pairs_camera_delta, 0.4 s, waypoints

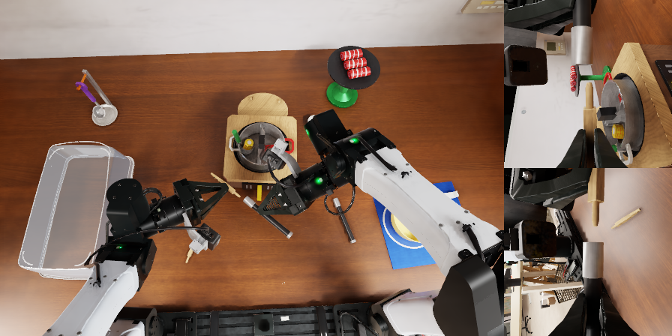R 25 81 628, -81 48 35, 35 -10 93, 10. L -62 44 649, 86 -37 35, -13 51 85, 7. Camera 796, 0 -36 -93

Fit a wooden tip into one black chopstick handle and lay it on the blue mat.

R: grip=-10 | L: position x=+8 y=-1 z=-6 rotation rx=+0.0 ry=-0.3 rz=+0.7 grip=-7
